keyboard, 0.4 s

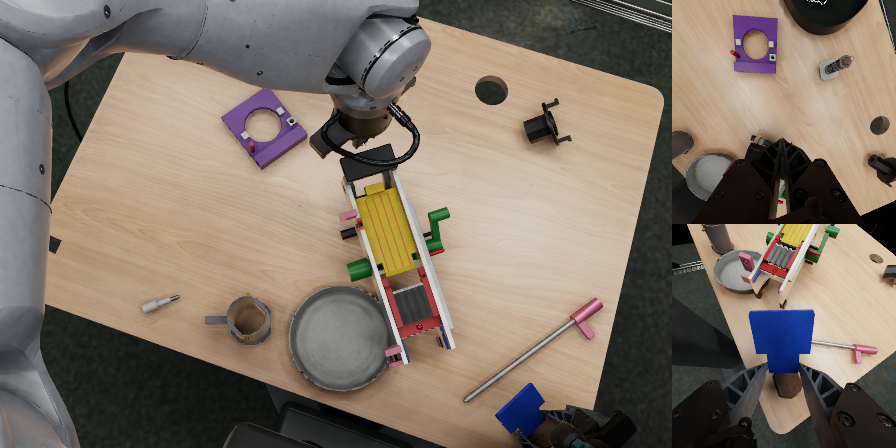R 235 851 6, -29 84 46, 76 -10 65, 34. L 35 803 345, 0 100 0, 76 0 66, 0. Camera 937, 0 96 29, 100 0 0

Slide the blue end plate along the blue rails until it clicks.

R> a15 f2 s9 k10 e13 l1 x34
